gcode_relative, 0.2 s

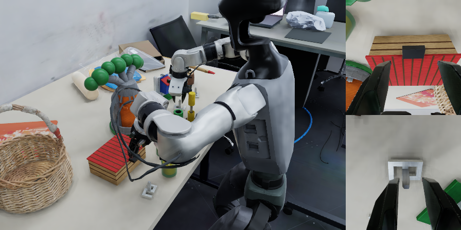R 313 -185 36, 2 0 -100, 96 29 1, 24. L 246 191 89, 34 -2 -94, 5 100 0, 51. Camera -125 688 609, 39 -74 -55, -88 -47 1

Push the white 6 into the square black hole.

T1 G91 G1 X0.1 Y-0.3 Z-0.5 A-0.2 B0.2 C-0.3 S0.0
T2 G91 G1 X0.0 Y0.0 Z0.0 A0.0 B0.0 C0.0 S52.2
